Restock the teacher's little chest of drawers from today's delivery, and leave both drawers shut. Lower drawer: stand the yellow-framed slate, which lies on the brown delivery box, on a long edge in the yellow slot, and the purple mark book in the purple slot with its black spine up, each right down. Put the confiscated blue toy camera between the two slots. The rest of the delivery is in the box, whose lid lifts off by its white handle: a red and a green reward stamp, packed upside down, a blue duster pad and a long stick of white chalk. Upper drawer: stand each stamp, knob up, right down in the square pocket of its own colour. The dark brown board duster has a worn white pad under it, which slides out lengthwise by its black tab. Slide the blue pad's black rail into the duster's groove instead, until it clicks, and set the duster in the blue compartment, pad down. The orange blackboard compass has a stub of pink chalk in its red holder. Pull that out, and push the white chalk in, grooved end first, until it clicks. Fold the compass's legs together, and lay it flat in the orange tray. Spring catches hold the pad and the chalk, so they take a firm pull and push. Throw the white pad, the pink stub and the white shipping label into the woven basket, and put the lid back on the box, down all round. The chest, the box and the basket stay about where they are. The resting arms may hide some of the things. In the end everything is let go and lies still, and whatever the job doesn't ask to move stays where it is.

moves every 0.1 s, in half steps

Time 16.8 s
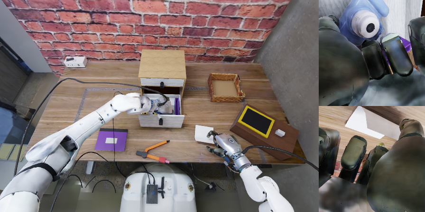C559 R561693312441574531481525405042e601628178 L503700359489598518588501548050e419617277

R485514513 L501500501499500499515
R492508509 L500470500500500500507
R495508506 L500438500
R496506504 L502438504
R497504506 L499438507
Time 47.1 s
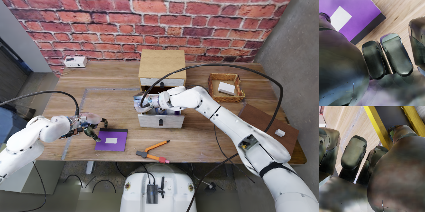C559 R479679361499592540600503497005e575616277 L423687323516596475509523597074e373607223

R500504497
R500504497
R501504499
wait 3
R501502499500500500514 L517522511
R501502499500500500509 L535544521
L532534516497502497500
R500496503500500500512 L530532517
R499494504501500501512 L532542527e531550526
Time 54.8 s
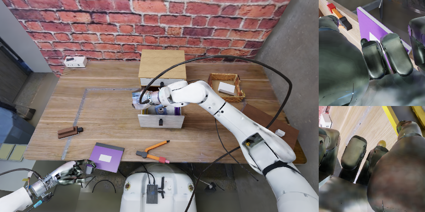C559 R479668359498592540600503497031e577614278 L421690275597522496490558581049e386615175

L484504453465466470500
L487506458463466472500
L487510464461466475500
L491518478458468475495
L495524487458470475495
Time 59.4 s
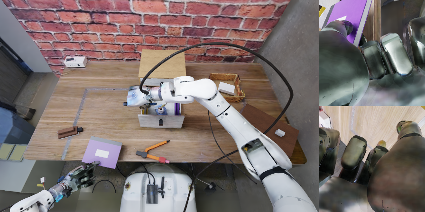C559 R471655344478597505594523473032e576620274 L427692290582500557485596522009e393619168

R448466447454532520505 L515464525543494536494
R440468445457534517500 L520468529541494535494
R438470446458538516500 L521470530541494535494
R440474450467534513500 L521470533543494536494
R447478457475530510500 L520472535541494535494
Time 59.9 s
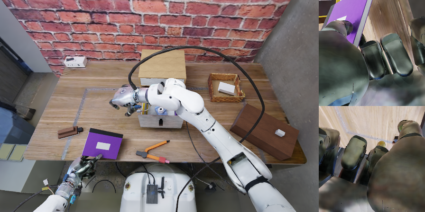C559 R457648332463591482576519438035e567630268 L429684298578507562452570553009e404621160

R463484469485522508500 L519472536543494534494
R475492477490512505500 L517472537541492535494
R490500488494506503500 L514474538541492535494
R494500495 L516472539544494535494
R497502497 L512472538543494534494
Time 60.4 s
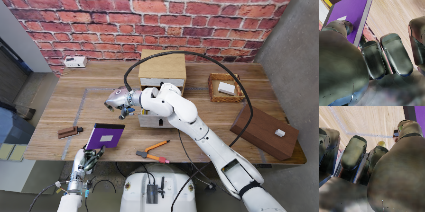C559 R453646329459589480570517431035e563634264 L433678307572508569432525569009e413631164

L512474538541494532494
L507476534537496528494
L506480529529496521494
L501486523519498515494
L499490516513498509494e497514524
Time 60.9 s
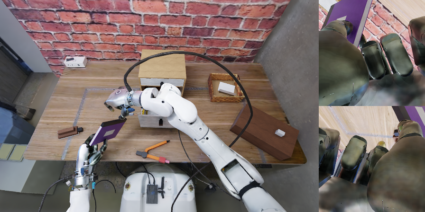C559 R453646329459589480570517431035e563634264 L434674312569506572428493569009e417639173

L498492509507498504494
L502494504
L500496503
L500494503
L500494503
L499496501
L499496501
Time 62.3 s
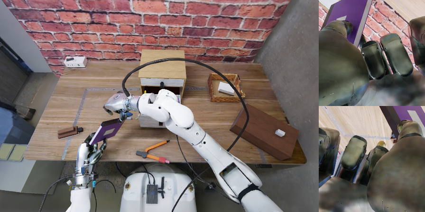C559 R451651326458588479569517430035e562636262 L434673313568505573428490569009e416640174

R488526489
R490524491
R493520493
R494518495
R494518495
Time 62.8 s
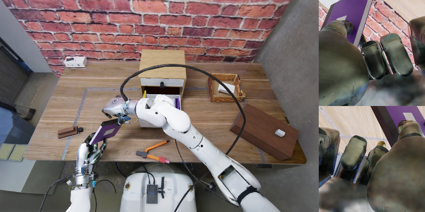C559 R448656325458588479569517430035e561638260 L434673313568505573428490569009e416640174

R494518495
R494516495
R497512497
R499508499499500499463
R500504500499500499463
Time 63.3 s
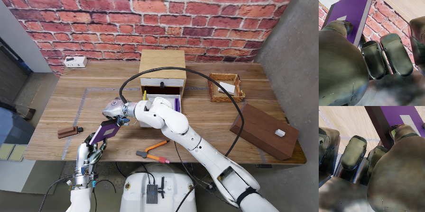C559 R447658324458588479569516430010e561638259 L434673313568505573428491568009e416640174

R500502500499500499493
R500502500500500500494
R500502500500500500494
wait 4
L503500500500500500534
L503500500500500500534
L501500499500500500521
hold
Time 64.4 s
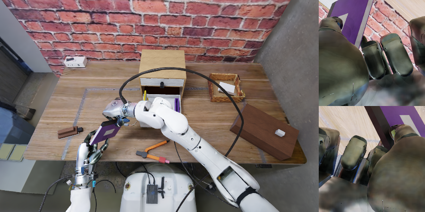C559 R447659324458588478569515430009e560638259 L434672313568504573428490568037e416640174

hold
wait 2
L491506492
L481510482
R512488508506502500494 L462520465
R525478517511502497494 L448526453
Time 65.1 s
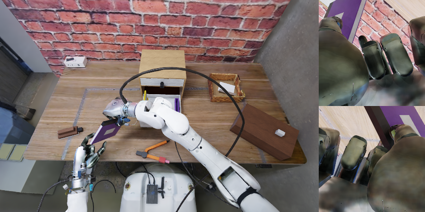C559 R449657325459589481569517430009e562638259 L430674309569503573428490569037e415638173

R551456539524504495494 L454526461
R572436555534506493494 L468518476
R585422564539506493494 L484508488
R591420564541504494494 L491504495
R602432563538504491494 L496500499
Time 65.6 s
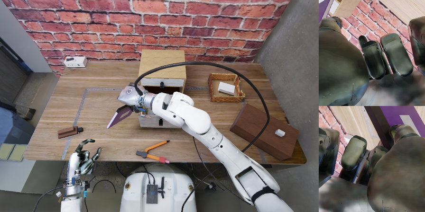C559 R468642338464593510568533435009e575634260 L425677304568504573428491568037e413637172

R609442565535504489494
R617466561529506480494
R623484558523506472494
R626502555519506471494
R626510555517506472494
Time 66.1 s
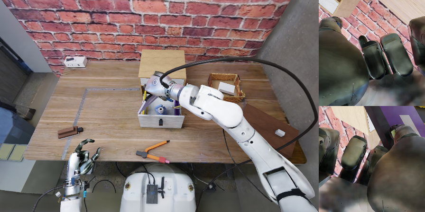C559 R498638353484594531573533440009e592626258 L425677304568504573428490568037e413637172

R625526550517498472494
R625536544517492472494
R609542532513478471494
R587544517507466471494
R561530513502460477494
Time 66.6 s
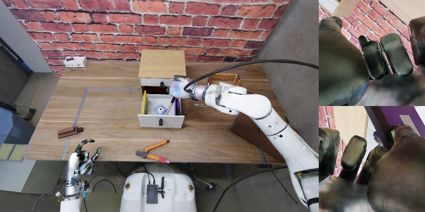C559 R522647359498591541589520460009e606615255 L425677304568504573428490568038e413637172

R544520511501460482494
R536514511499458483494
R534514510499458483494
R523522510499468486494
R509530508501476490494
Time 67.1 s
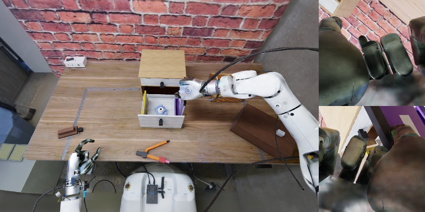C559 R529652361496591541600508494009e607605262 L425677304568504573428490568038e413637172

R484548499503486494494
R473560497506494497494
R471550496506498500494
R480536492
R490512499
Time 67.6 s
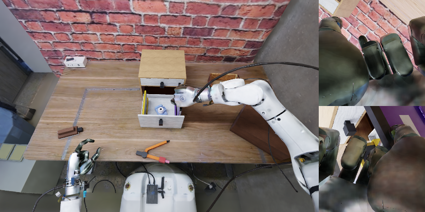C559 R525663361496590543600506498009e605608262 L425677304568504573428490568038e413637172

R496502502
R500500503
hold
R501506499507502501494
R503512494513502501494
R504522493507502498494
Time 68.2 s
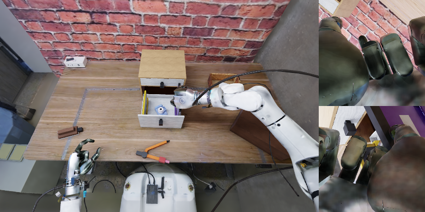C559 R524664360496588548600506498009e606610259 L425677304568504573428490568038e413637172

R501524496
R500516494497500500494
R501514487
R501510490496500502494
R501510493492500500494
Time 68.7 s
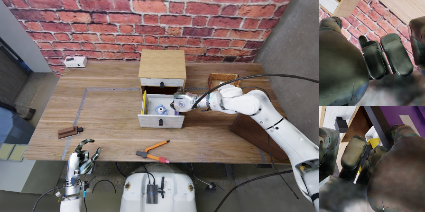C559 R524668358496589546600506498009e606611258 L425677304568504573428490568038e413637172

R501512496489500500494
R500508497493500499494
R499510501494500500494
R499512504492500500494
R502512507492500500494
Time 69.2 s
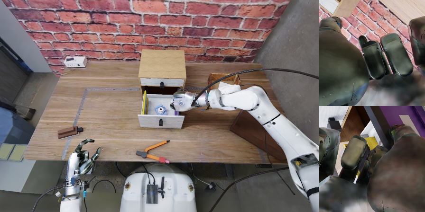C559 R524670359496592540600506497009e604611261 L425677304568504573428490568038e413637172

R502504504
hold
hold
hold
R500512500
R500522500
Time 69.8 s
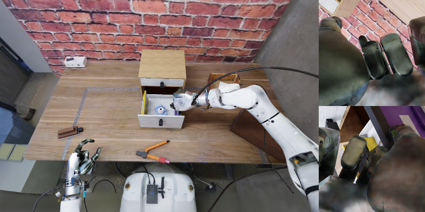C559 R525672359496592539600506497009e603611262 L425677304568504573428490568038e413637172

R500526500
R499518499
R499514499
R500514500
R500518500
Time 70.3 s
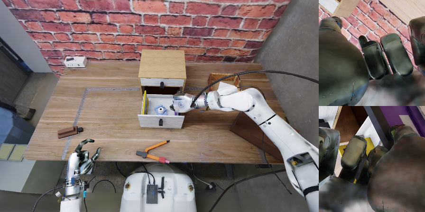C559 R525676359496592539600506497009e603612261 L425677304568504573428490568038e413637172

R500518500
R499516499
R500512497
R500506497
R500504500
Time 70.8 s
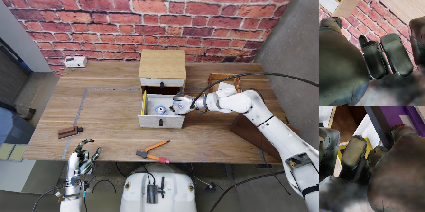C559 R524678359496592539600506497009e602613261 L425677304568504573428490568038e412637172

hold
hold
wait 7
R500502497500500500514 L509500505495506506500
R500502497500500500505 L517498511489510509500
R501502499500500500511 L538490521481518521494
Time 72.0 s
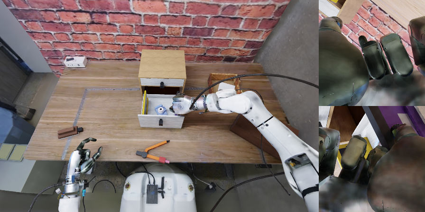C559 R524679359495592539600506497014e602613261 L428678306572513569432491573037e410635171

R503496503501500499510 L555488529474526531494
R502494504501500499517 L566480531476528541492
R502494504501500499513 L571480532480524549494
R501480499501500501506 L575482531490522553493
R501468496 L579480529498522552495
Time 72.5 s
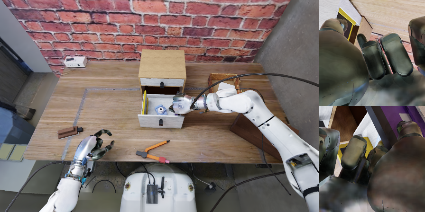C559 R524677358495592539600506497031e603613260 L443677313569555548454482587024e399629173

R507446493499504501500 L583488527507522552493
R512432490497508503500 L585488526512522552495
R537440496496524513500 L584494518515524549494
R561462499494540522500 L584494515520526546495
R580492492490548526500 L580500511525526544500
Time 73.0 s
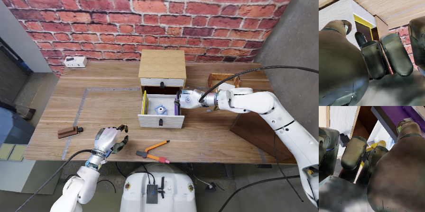C559 R532664357492593536596517476031e610611252 L462676319545577546487455588012e394631185

R582500488490550526500 L577502508526528543500
R588510483488550525500 L571506505527530541495
R590514479487550526500 L567508504529530540495
R599518474487550526500 L565508500530532538496
R602520471486548528500 L562508497530534538500e485500552
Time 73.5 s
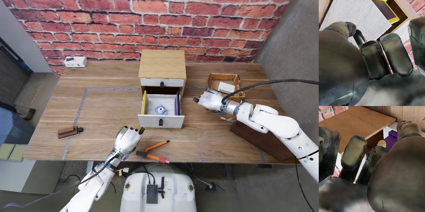C559 R555665353483594531569534436031e619610231 L478677319529577557530436571000e392633196

R607522466484546529500 L557508498531534537500
R610520463484546529500 L555506496533536535500
R617520458484546526500 L552506496533536533500
R618518454483542525500e499512421 L547506499533534533500
R624516451481540526505e489534417 L540506501527528527500
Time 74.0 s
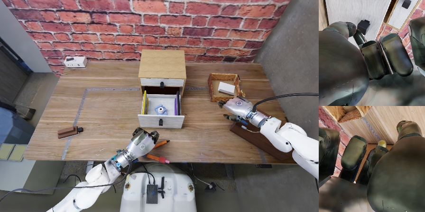C559 R582669343470592526529535411032e623606212 L490678319526566570567435537000e390633207

R631512449483544528505 L534506501522524520500
R635506450484544526500 L523504502515518514500
R632508445484542526500 L514504502509510508500
R631508443487542526500 L507502501504504504500
R628508441488544525500 L504502498
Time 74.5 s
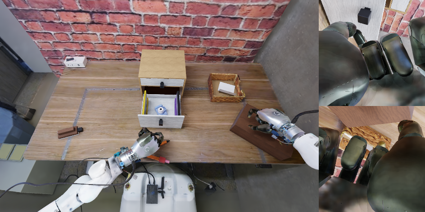C559 R613671330457586527486524404035e620611196 L494678319527561574575439523000e390634212

R628508438488544525505
R628506438487544526505
R625504441488542525500
R621504442490540523500
R601506449491534519500
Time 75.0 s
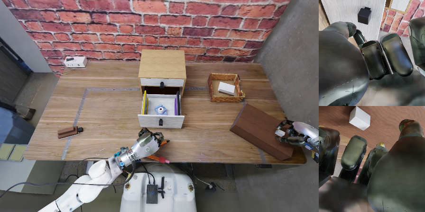C559 R642673315450579535450507414038e617612187 L495678319527561574575439523000e390634212

R586506457494528516500
R554504471495518512500
R537502480496514507500
R515500492500506503500
R506502497
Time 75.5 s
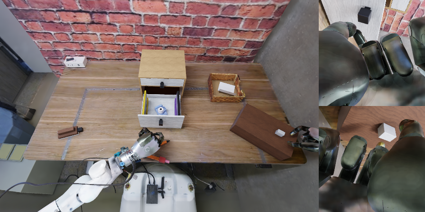C559 R652673310449576540439501421038e616613185 L495678319528561574576439523000e390634212

hold
hold
hold
L513506528
L528510553
L522502544
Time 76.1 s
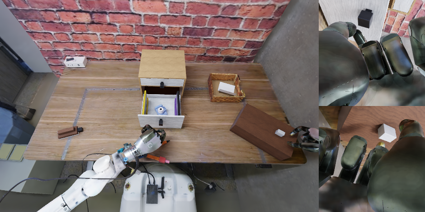C559 R652674310449576540439501421038e616613185 L498680324528562574576439523000e393637216

L512498541
L508502542
L505498559
L505496572
L498494555
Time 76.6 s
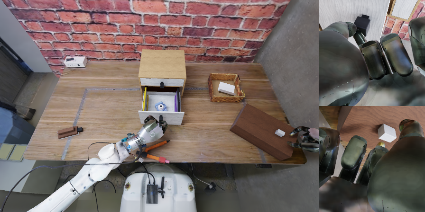C559 R652674310449576540439501421038e616613185 L500680336528562574576439523000e399640225

L498494555
L502498566
L500496568
L499494569
L500494574
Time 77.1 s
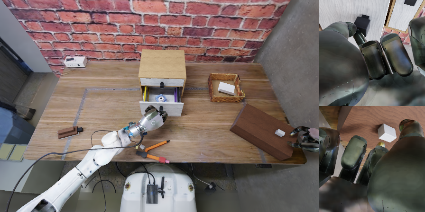C559 R652674310449576540439501421038e616613185 L500681351528562574576439523000e404641235

L499494567
L499494567
L499496569
L499494567
L498494541
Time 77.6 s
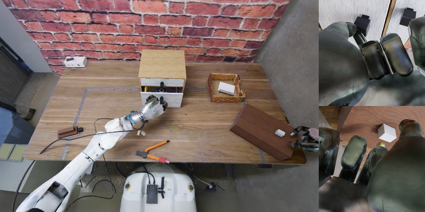C559 R652674310449576540439501421038e616613185 L501680365528562574576439523000e411640246

L497496533
L499496534
L499496534
L498496528
L498498520
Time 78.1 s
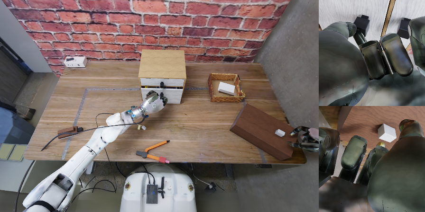C559 R652674310449576540439501421038e616613185 L501680372528562574576439523000e414639252

L498498517
L498498517
L498498517
L498498517
L499498518
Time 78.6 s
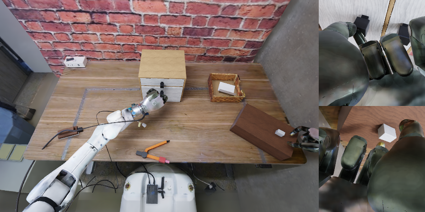C559 R652674310449576540439501421038e616613185 L501680375528562574576439523000e416638254

L498496514
L498498509
L497498503
L497498503
L497498503
L497498503
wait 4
L499498504
L500498508
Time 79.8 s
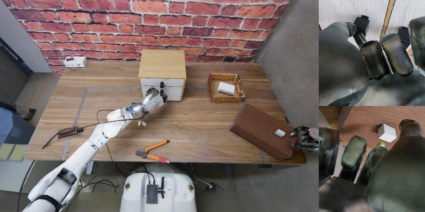C559 R652674310449576540439501421038e616613185 L501680377528562574576439523000e416638255

L500498508
L499498507
L497498503
L497498503
L497498503
L497498503
L497498503
L497498503
L497498503
L497498503
L497498503
L497498503
L497498503
R505512518 L496490475
R509522535 L495486452
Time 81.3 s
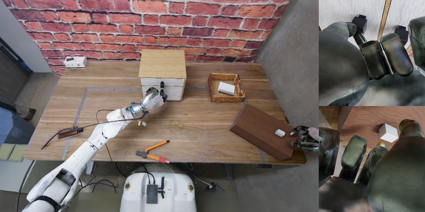C559 R653675312449576540439501421038e616613187 L500678375527561574576439523000e415638254

R507524539 L499488439
R504518528 L502498450
R500518524 L503502473
R498518523 L502504489
R495516520 L503504494
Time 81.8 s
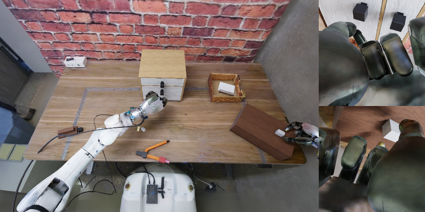C559 R654680319449576540439501421038e617615195 L500677368527561574576439523000e411639248

R496512516 L503504494
R495512512 L503504494
R495512509 L501502496
R493512507
R495510506
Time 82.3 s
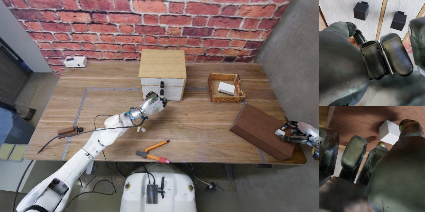C559 R652683321449576540439501420038e617616197 L500677368528561574576439523000e410639248

R495510506
R497506503499502501460
R500504500499502501460
R500500500500500500485
R499500499500500500485
R499500499500500500485
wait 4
R500488500 L497490500499504507500
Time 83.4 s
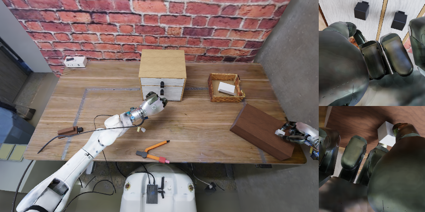C559 R652684322449576540439500421018e617616197 L500678367527562573576439523000e410638249

R500474500 L497478500496508513500
R496448499500498500490 L493446505493518523514
R493428496 L492426506490524532509
R459442471500484500490 L485408516495526538517
R424466444499472501490 L487404518495526541514
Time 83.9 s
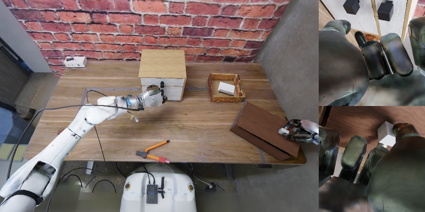C559 R645673317445576535445499416018e617613191 L498667366522576562592463513016e404625261

R403494425500470500490 L487408526496524543523
R399502424504472498490 L486410536498522544518
R389510431507478498490 L489430542500518538513
R387516440511486497490 L492444544503514532507
R378524456510498495490 L494466530501508523505
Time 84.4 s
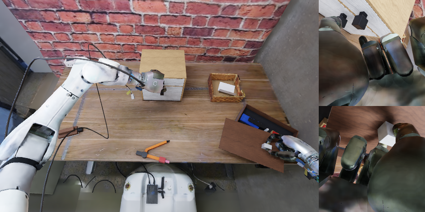C559 R620676300442576529460504408018e609614173 L494652373505582557600496498040e410604281

R370532467510506495490 L499476518501504514500
R365538496507514498490 L502488510500502506500
R366544516503520503490 L503496503
R372544545499520507490
R376544568498518509490 Le496488502
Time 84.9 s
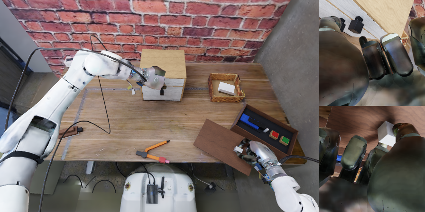C559 R592688303450577539445506417018e596624165 L494650375502582557600499497042e412600284

R387538581495514509490 Le496488502
R393536584493512510490 L497500506
R432540560496508507490 L499498504
R460548531 L503498500
R492544509
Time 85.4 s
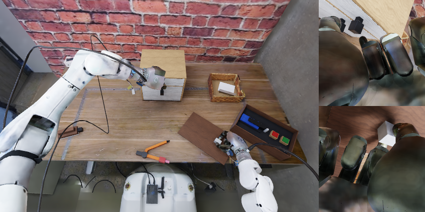C559 R576699315449576540438500421018e591637180 L494650375502582557600500497042e411599284

R496530504
R497512506
R497504503
hold
hold
R499500501500500500509 L522518509
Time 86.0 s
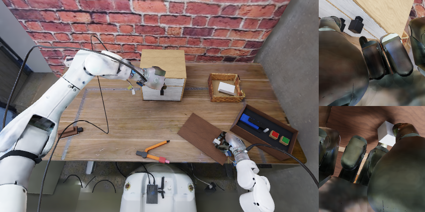C559 R576702316449576540438500421018e590638181 L494650376502582557600500497042e412599284

L545536516
L540532507
R499500501500500500514 L527528506
R500500500500500500513 L519530515
R500500500500500500519 L516530512
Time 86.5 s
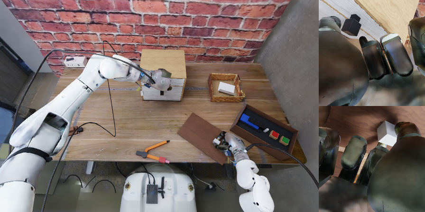C559 R575702316449576540438500421028e590638181 L501658379502582557600500497042e419600287

R503500500500500500515 L509522511
R503482500500500500507 L502512510
R500468500 L502508504
R501462501 L503504500
R500470500 L503504500
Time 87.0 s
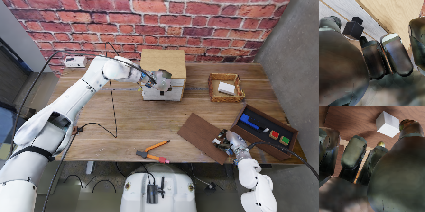C559 R575696316449576540438500421038e591638181 L502660381502582557600500497042e421600287

R503476500 L503504500
R501480499 L503504500
R503482500
R501484499 L503502500
R501484499
